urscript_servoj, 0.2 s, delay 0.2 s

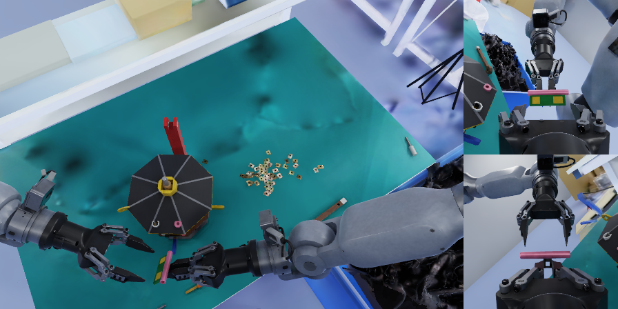R joints 33 51 -108 121 105 22 -22, 264 132 225, 0 98 -19, 80 -11 -58, 13. L joints -37 -15 93 -98 -71 13 81, 280 166 244, -39 -85 -35, -80 12 59, 73. Camera 167 11 906, 45 -5 -89, -12 -99 0
servoj([0.5830, 0.8934, -1.8935, 2.1173, 1.8315, 0.3914, -0.3853]) # right
rq_move(219) # right
servoj([-0.6413, -0.2570, 1.6243, -1.7047, -1.2381, 0.2280, 1.4052]) # left
rq_move(48) # left

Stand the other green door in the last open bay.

rq_move(255) # right
servoj([-0.6545, -0.2504, 1.6201, -1.6688, -1.2301, 0.2289, 1.4478]) # left
